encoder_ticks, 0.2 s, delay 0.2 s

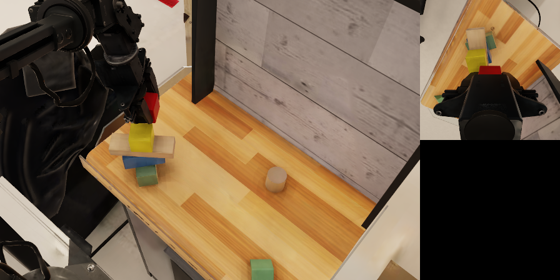R joints 26 0 27 -9 63 -92, 254 102 136, 8 -15 -98, 85 53 -1, 29. Camera 33 -195 597, 42 36 -83, 65 -76 0
2345,2052,2353,1948,2770,1001,29

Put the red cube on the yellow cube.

2355,2003,2402,1953,2776,1023,0
